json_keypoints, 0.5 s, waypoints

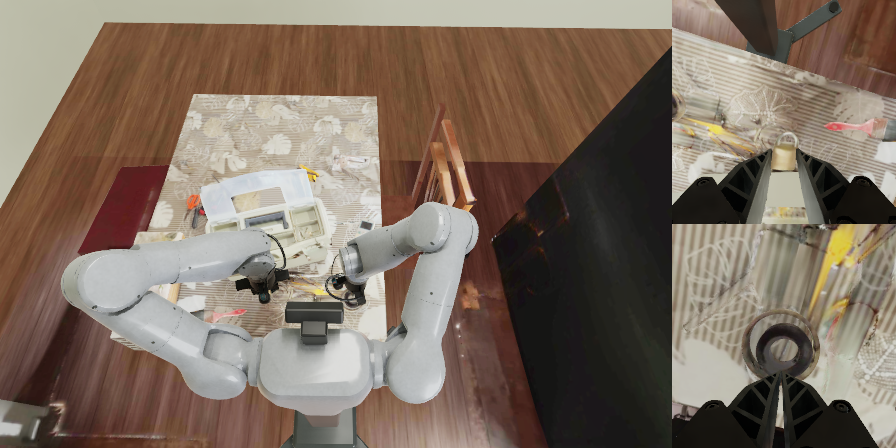R 291 -99 66, 0 0 -100, 97 26 0, 0. L 237 159 214, 0 0 -100, -26 97 0, 20. Camera -165 -40 1253, 52 0 -86, 1 -100 0
{"right": {"points": [290.6, -98.8, 186.1, 281.3, -101.8, 66.1, 300.7, -96.6, 66.2]}, "left": {"points": [237.0, 158.7, 334.4, 231.9, 178.3, 214.4, 242.2, 140.0, 214.3]}}

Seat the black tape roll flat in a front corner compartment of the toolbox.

{"right": {"points": [291.3, -95.1, 167.2, 281.0, -98.4, 47.2, 302.2, -92.6, 47.3]}, "left": {"points": [237.2, 158.9, 334.4, 234.6, 168.9, 214.5, 239.8, 149.6, 214.4]}}
